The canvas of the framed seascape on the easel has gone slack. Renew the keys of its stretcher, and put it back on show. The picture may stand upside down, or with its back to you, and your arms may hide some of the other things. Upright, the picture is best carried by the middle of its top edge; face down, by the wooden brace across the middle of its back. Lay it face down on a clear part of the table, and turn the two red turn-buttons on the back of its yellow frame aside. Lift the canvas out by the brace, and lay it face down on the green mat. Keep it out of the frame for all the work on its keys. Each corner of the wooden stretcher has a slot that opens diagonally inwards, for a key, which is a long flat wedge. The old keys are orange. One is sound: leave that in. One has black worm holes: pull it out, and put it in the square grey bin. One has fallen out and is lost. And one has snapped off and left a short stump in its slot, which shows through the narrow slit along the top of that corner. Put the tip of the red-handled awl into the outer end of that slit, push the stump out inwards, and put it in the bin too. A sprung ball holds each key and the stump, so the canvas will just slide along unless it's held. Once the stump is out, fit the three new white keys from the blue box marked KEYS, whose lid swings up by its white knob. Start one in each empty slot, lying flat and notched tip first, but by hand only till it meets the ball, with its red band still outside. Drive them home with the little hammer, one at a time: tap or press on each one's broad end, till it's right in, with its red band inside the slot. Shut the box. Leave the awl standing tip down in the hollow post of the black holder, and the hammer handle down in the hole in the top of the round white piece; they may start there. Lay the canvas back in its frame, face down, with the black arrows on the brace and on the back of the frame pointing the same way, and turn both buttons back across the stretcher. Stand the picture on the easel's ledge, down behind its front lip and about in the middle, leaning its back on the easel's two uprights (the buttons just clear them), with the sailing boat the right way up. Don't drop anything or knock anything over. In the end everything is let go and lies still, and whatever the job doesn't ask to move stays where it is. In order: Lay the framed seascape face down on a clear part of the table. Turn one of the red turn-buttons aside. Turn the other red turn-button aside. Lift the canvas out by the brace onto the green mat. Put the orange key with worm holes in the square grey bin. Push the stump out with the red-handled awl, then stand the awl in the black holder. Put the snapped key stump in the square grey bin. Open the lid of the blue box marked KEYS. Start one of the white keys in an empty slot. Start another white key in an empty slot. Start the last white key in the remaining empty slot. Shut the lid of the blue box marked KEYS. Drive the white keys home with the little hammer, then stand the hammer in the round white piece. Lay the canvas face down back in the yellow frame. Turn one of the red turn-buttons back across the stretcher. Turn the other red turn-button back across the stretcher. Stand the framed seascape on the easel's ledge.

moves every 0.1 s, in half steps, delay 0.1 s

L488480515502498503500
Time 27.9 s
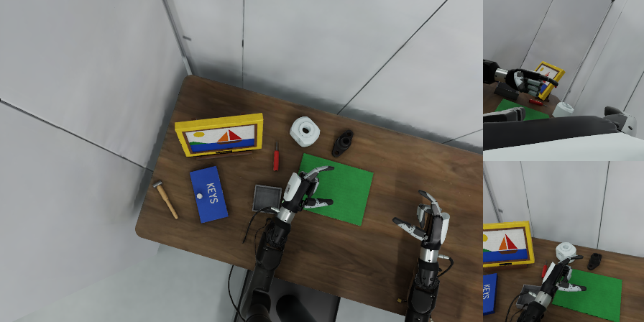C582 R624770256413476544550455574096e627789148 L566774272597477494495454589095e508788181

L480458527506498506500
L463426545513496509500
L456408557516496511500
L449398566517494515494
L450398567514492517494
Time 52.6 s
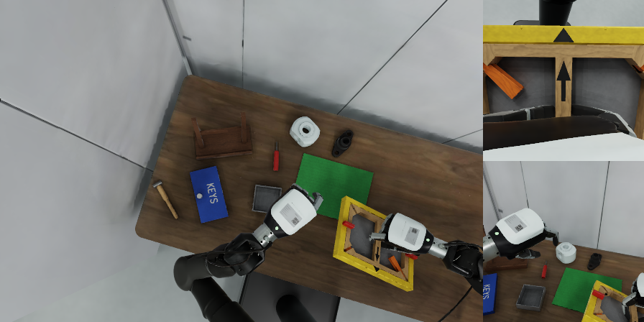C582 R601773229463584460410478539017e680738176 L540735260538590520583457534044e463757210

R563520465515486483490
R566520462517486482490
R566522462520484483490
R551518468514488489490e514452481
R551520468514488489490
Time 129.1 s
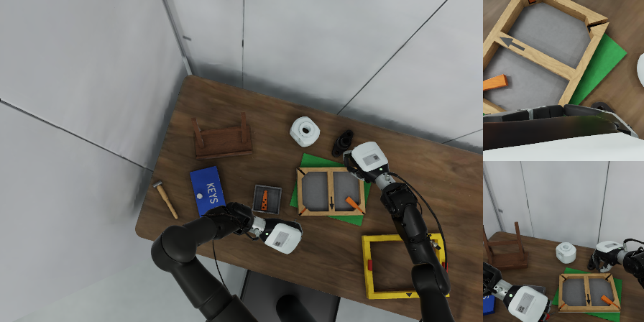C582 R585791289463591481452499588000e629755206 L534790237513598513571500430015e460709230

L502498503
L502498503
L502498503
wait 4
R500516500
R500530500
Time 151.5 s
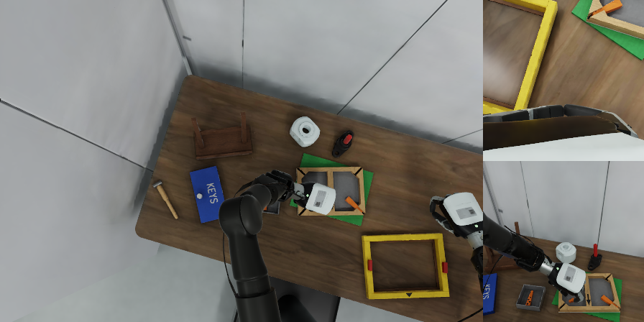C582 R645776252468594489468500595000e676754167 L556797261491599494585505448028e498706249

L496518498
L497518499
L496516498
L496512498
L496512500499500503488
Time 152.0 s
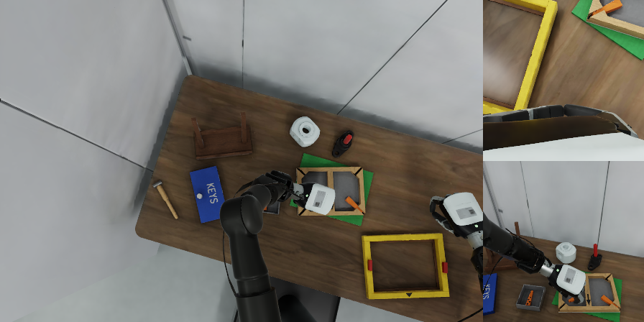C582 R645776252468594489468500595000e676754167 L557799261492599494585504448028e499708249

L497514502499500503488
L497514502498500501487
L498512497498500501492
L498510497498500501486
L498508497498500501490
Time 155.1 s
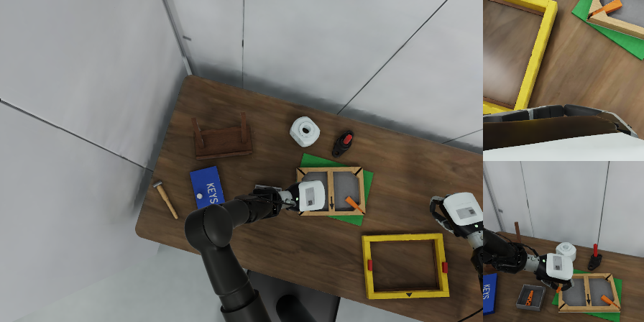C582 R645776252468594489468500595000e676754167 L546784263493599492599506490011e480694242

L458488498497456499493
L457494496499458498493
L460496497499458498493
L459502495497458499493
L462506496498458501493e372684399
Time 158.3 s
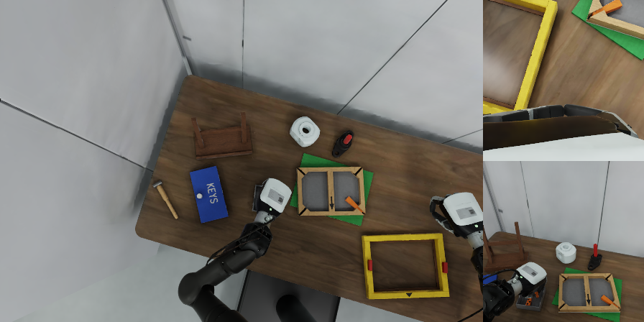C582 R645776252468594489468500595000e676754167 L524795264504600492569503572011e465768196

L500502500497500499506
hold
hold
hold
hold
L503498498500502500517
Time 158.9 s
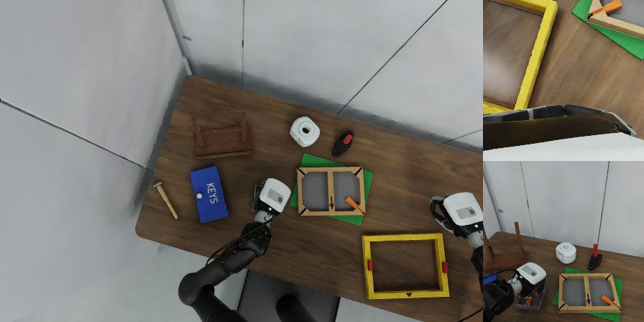C582 R645776252468594489468500595000e676754167 L524795264504599491569504572012e465768195

L505494497500502500517
L503494498500500500510e513512494
L503494498e513512494
L504496500
hold
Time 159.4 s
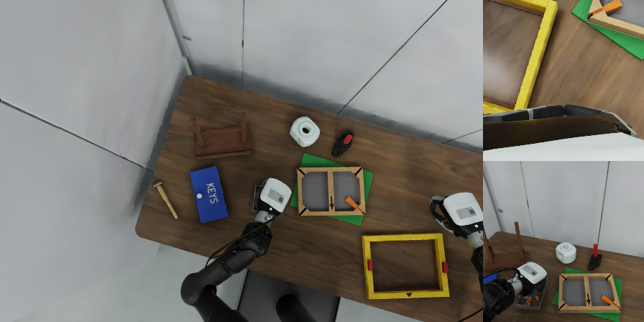C582 R645776252468594489468500595000e676754167 L524795264504599490569504572022e467769195

hold
hold
L497478499
L497454499
L498432504
L496422509
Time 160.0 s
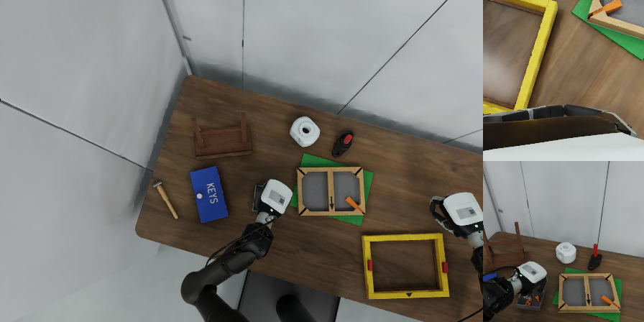C582 R645776252468594489468500595000e676754167 L524791262504599488569506572022e466768196

L482434509510504501500e485478517
L468446509514508500500e468476494
L443464503515510502505
L425476501518510503505
L418484498517510504500
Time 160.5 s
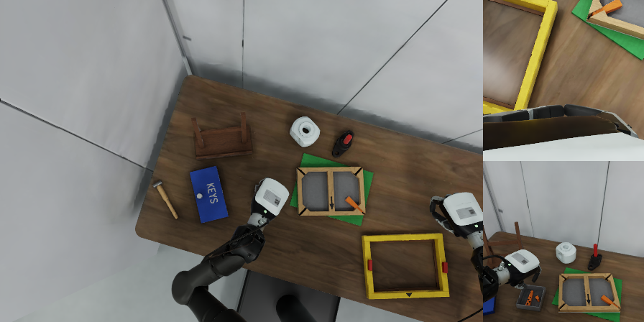C582 R645776252468594489468500595000e676754167 L519778264505600497574498568023e460762196

L413494494513510506500
L409500494514510507500
L406502494516510506500
L435506492508504505500
L435514492505504504500e461448454
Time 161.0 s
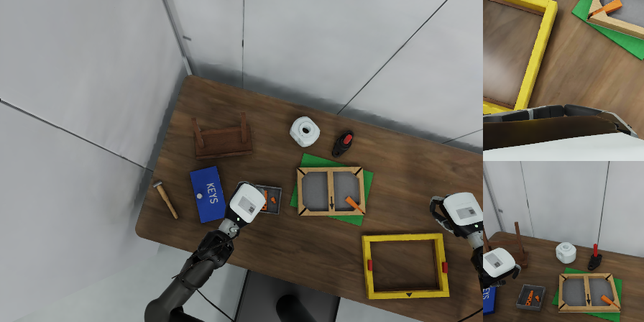C582 R645776252468594489468500595000e676754167 L501774263503599512580490559024e445752181

L432512494511512502500e457436451
L412516492513512506500
L434518493506504506500
L438522492508506505505e475450476
L435522494514512503505e475446480
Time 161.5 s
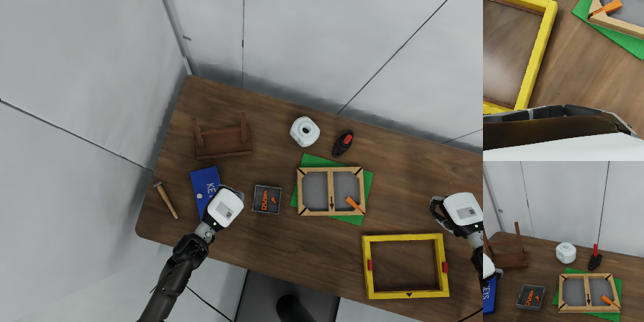C582 R645776252468594489468500595000e676754167 L488776263504597522585485551024e438742171

L416532492513512506500
L440528491505504504500
L451526494504504502500e488468500
L457520496508508502500e488466510
L451524498508508505500
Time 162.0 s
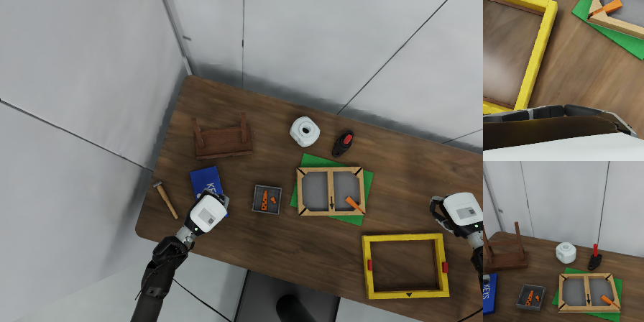C582 R645776252468594489468500595000e676754167 L476781262505595532589481541026e435735169

L456522497507506503500
L467516500506504501500e495480515
L479508501e491472520
L485506502504502502500
L486502504506504501500
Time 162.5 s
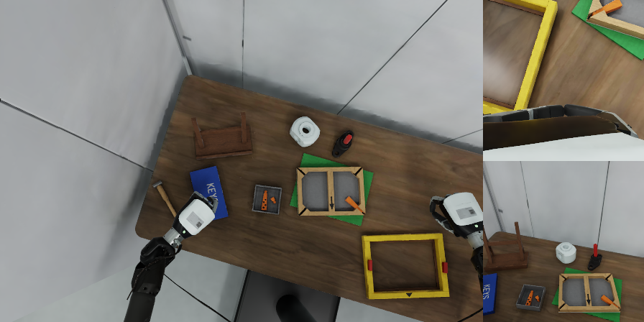C582 R645776252468594489468500595000e676754167 L468786261505593535591482537026e434731171

L486504504506504501500e498488515
L486506504e497486518
L487506501503504501500
L486502504506504501500
L492500505
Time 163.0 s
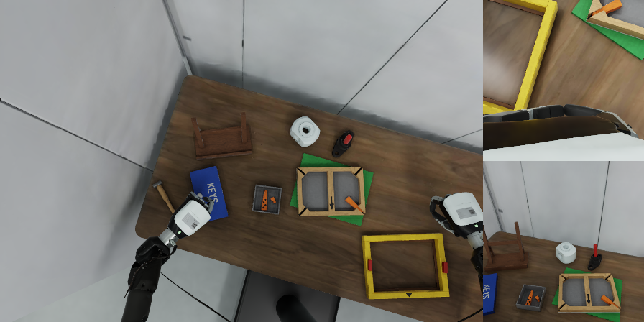C582 R645776252468594489468500595000e676754167 L464787261505592538592481534026e434729173

L498498504e498494508
L502496503e498492508
L501496502
L500492504
L500492504
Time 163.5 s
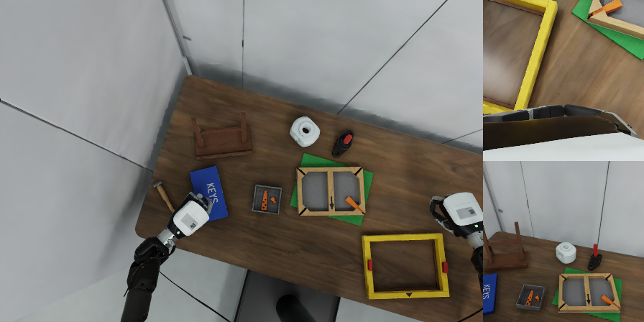C582 R645776252468594489468500595000e676754167 L464788260505592538592482533026e434729174

L500494504
L500494504
L500496504
L499496503
L501496502
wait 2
L500510507
L500522512
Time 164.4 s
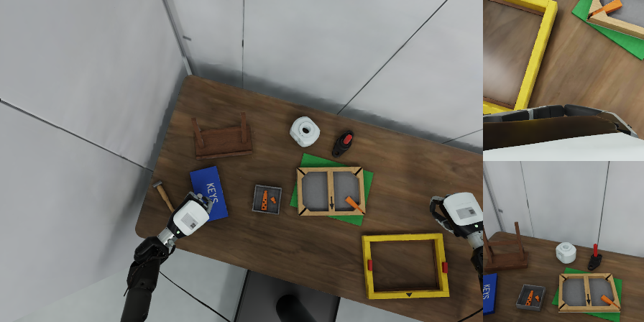C582 R645776252468594489468500595000e676754167 L464788261505592539592481533026e434729174

L502518511
L505518508500500496500
L505518508e505508518
L504518507e503504519
L504514507
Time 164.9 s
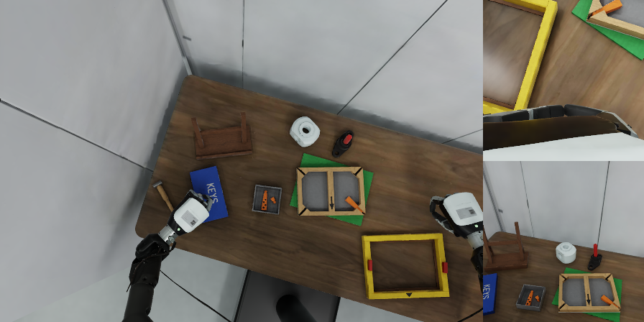C582 R645776252468594489468500595000e676754167 L464793263506592538592480534026e435733177

L504510510
L502510511
L504510510500500500487
L503506508500500500487
L502502506500500500478
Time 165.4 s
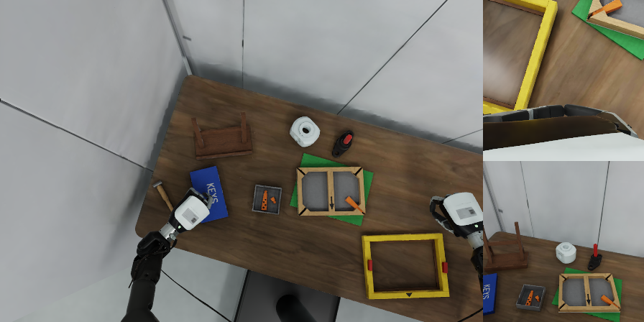C582 R645776252468594489468500595000e676754167 L463795265505592539592481534022e436734179

L501502502500500500485
L501502502500500500488
L500504500500500500488e500496507
L500504500500500500488e500496507
L500504500
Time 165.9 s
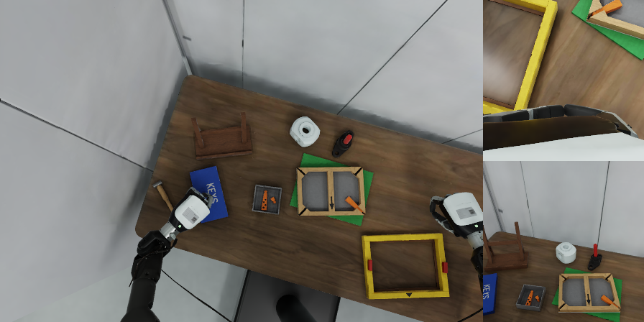C582 R645776252468594489468500595000e676754167 L464795265506592539592480534016e436734180

L500504500
hold
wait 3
L503492501496500512490
L504482502493500526490
L506474498490500537490
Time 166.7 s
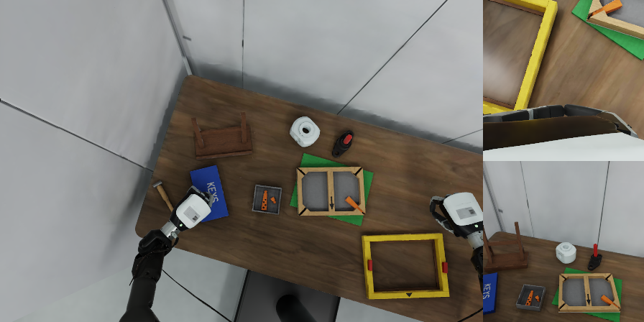C582 R645776252468594489468500595000e676754167 L464794266501593538593485534016e436732181

L508470497491502541490
L512470497491504541490
L515470498490504540490
L517470501490504540490
L521470503490504540490
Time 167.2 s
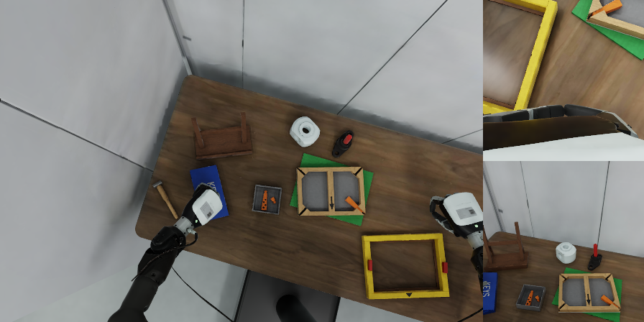C582 R645776252468594489468500595000e676754167 L467789266470591530592518535016e433718184

L522472505490504540490
L525472505490504540490
L528474506492504539490
L533478507493504540490
L535478511493504538490
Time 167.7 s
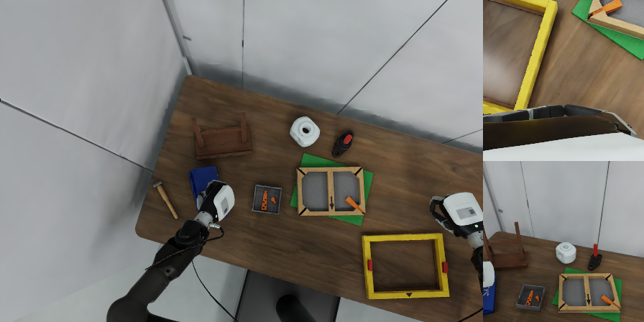C582 R645776252468594489468500595000e676754167 L470784267441578521579552532016e435715192

L540478515492504536490e529512572
L540480515492504536490e537510581
L543480515492506536490
L546484516492506536490
L547486518492506536490
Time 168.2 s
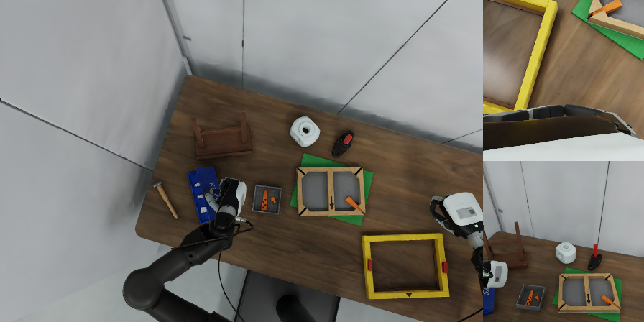C582 R645776252468594489468500595000e676754167 L475781268418555514557578526016e443719208

L547488518492506536490
L547490518492506536490
L547494518492506536490
L549498516493506538490
L546498516492506536490e634404609
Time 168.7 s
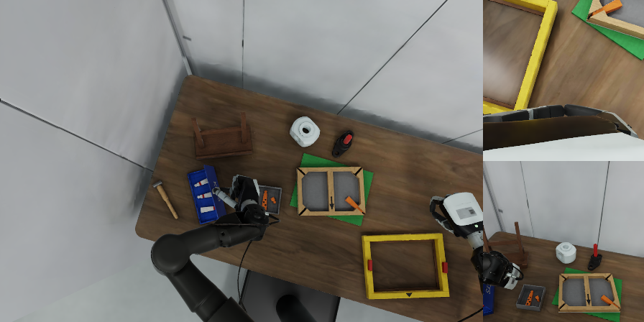C582 R645776252468594489468500595000e676754167 L481780269405528511529594519016e458717227

L546498516492506539490
L546500516492506539490
L542502514493506533490
L534502512496506519490
L530504509495506515490
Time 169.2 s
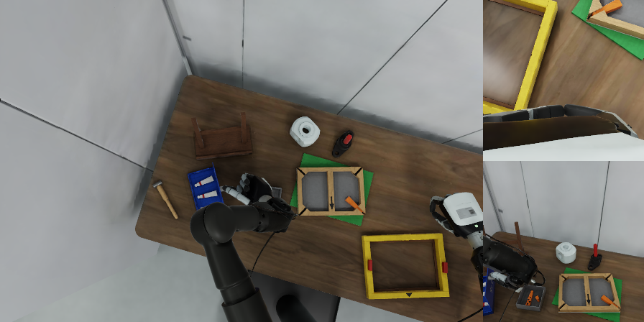C582 R645776252468594489468500595000e676754167 L486781271400501510503599512016e484705244

L526506507495504518490e578494521
L523504507496504512490e568490518
L520502506
L513500506
L512502504501502497514
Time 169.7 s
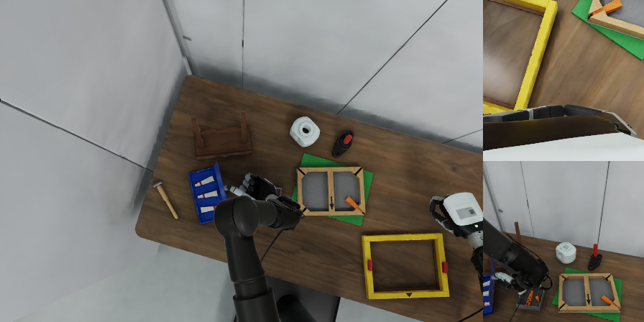C582 R645776252468594489468500595000e676754167 L488782271401491511492599509016e496704248

L511502502
L511502502
L508502502501502497492
L507502500501502497492
L506502498
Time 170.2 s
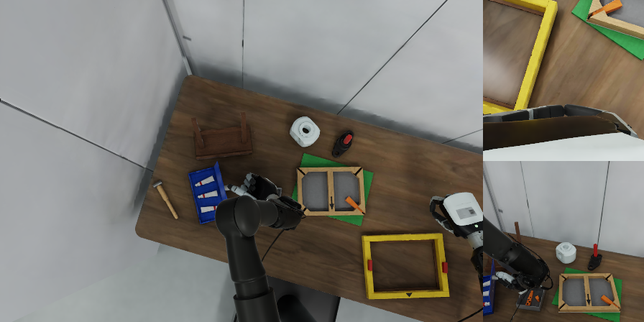C582 R645776252468594489468500595000e676754167 L489782272401491511492599509019e497704248

L506502501
L506502501
L504502500
L507502496499502498518
L510502494501500497518
L508502495501500497509
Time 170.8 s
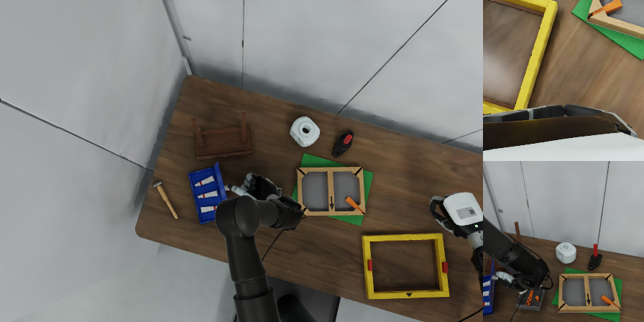C582 R645776252468594489468500595000e676754167 L489782272401491511492599510022e497704248

L507504496e518490503
L505502497e517490504
L507500500
L507502500
L505504497
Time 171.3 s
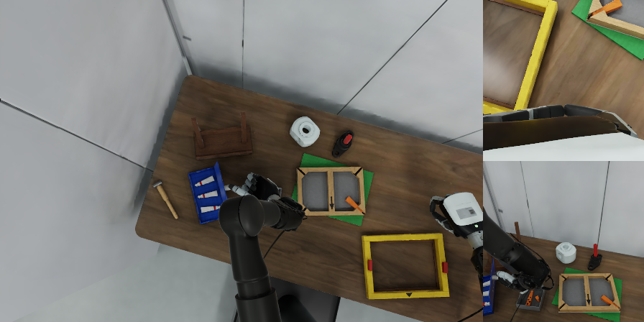C582 R645776252468594489468500595000e676754167 L490781272401492511493599511026e499703249

L505506497
L505506497
L505504497
L505504497
L505504497
L505504497
L505504497
L503504498
L502504499
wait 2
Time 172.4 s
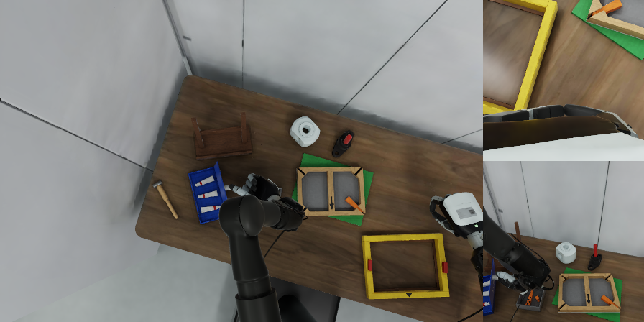C582 R645776252468594489468500595000e676754167 L490782271401492512493599510026e499702249

L524494497
L545488493501500497500
L545486500507494486500
L534488505517488475500e519462500
L518490505519482471500e505456497
L508484509520482473500
